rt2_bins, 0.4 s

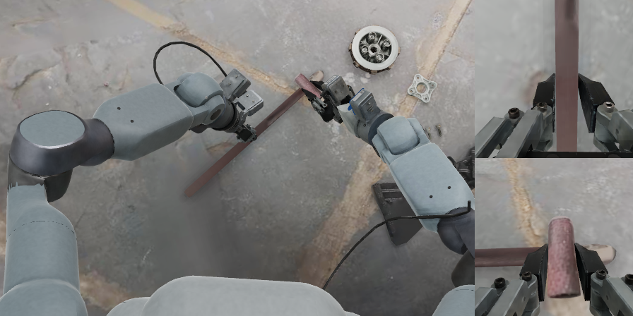R 571 -128 39, 55 56 -63, 72 -69 1, 26. L 454 -3 16, 1 -36 -93, -67 -69 27, 20. Camera 104 8 1442, 20 1 -98, 6 -100 0

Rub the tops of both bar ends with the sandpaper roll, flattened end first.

0 118 137 126 128 128 128 255 128 128 128 128 128 128 255
